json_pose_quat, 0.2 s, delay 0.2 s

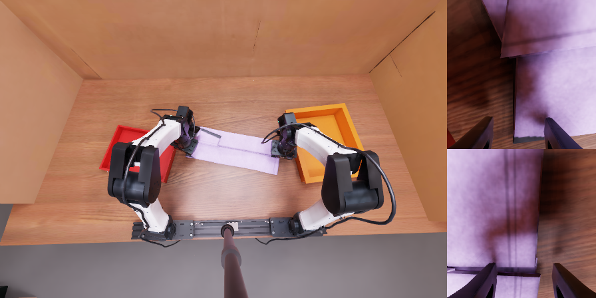R 299 -221 27, -1 0 -100, -18 -98 0, 39. L 333 188 25, -3 0 -100, -43 -90 1, 37. Camera 63 32 796, 33 -1 -94, -2 -100 0
{"right": {"position": [0.299, -0.221, 0.027], "rotation": [0.001, -0.996, 0.090, 0.004], "gripper": 0.039}, "left": {"position": [0.333, 0.188, 0.025], "rotation": [0.002, 0.976, -0.219, -0.013], "gripper": 0.037}}

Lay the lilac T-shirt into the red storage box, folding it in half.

{"right": {"position": [0.296, -0.222, 0.024], "rotation": [0.000, -0.996, 0.089, 0.007], "gripper": 0.034}, "left": {"position": [0.332, 0.187, 0.024], "rotation": [0.002, 0.976, -0.218, -0.014], "gripper": 0.030}}
